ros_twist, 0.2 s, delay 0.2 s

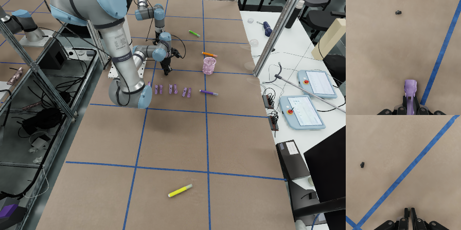R 301 -65 13, 0 0 -100, 64 -77 0, 10. L 230 223 16, 0 1 -100, -95 -32 0, 16. Camera 419 -1125 1005, -3 56 -83, 100 7 1

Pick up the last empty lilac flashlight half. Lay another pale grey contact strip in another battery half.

right_twist: {linear: {x: 0.002, y: 0.000, z: 0.041}, angular: {x: 0.00, y: 0.00, z: 0.00}}
right_gripper: {position: 0.000}
left_twist: {linear: {x: 0.000, y: -0.009, z: 0.117}, angular: {x: 0.00, y: 0.00, z: 0.10}}
left_gripper: {position: 0.000}
